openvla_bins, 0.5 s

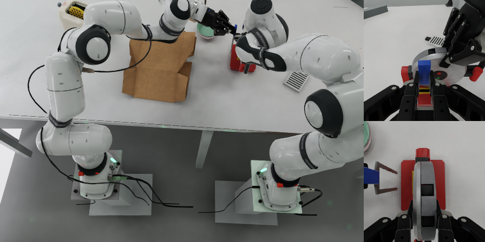R 297 -340 1232, 11 10 99, 98 14 -12, 31. L 227 -406 1230, 89 32 33, -17 90 -40, 18. Camera 1129, 1 -41 -91

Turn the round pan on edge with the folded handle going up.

128 126 129 129 120 132 0 147 134 129 128 128 128 0
